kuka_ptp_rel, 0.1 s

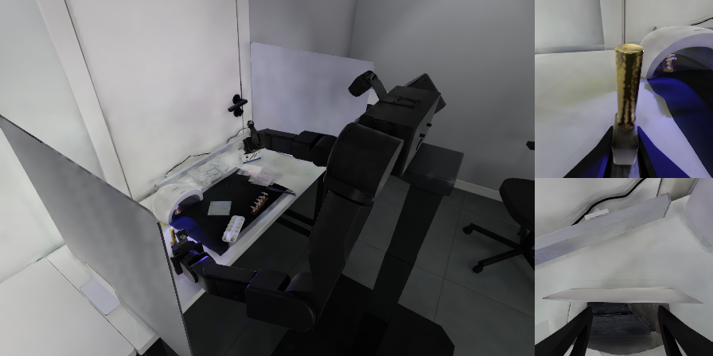R joints -46 2 6 -40 -8 -26 37, 685 -279 71, 67 -30 -68, -40 -92 1, 62. L joints 6 -21 7 69 15 -24 0, 503 350 29, 96 -18 -22, -18 -98 0, 21. Camera -128 712 760, 48 -67 -56, -81 -58 0

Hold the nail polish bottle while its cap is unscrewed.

R: PTP_REL {A1 0.00, A2 -0.02, A3 0.10, A4 -0.06, A5 0.12, A6 -0.04, A7 -0.08}
R: GRIP(63.7)
L: GRIP(0.0)
